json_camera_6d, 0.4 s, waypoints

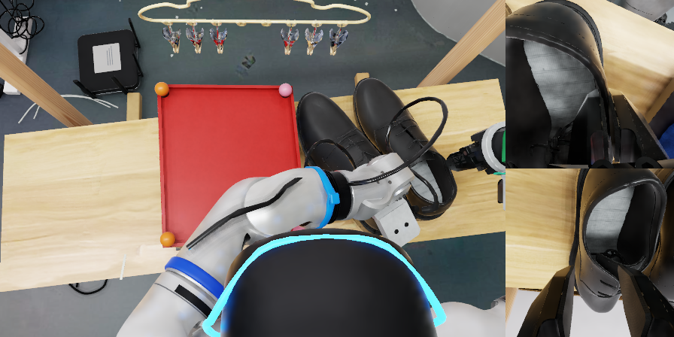R 328 -15 682, -18 16 97, -91 34 -22, 33. L 175 60 716, 3 30 95, -84 53 -14, 4. Camera 794, 0 -22 -98
{"right": {"position": [0.328, -0.015, 0.682], "rotation": [0.370, 0.925, -0.083, -0.912, 0.345, -0.223], "gripper": 0.033}, "left": {"position": [0.175, 0.060, 0.716], "rotation": [0.546, 0.793, -0.270, -0.837, 0.528, -0.140], "gripper": 0.004}}

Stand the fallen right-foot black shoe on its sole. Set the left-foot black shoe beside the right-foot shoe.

{"right": {"position": [0.328, -0.015, 0.682], "rotation": [0.370, 0.925, -0.083, -0.912, 0.345, -0.223], "gripper": 0.034}, "left": {"position": [0.174, 0.067, 0.722], "rotation": [0.532, 0.802, -0.271, -0.847, 0.510, -0.151], "gripper": 0.000}}
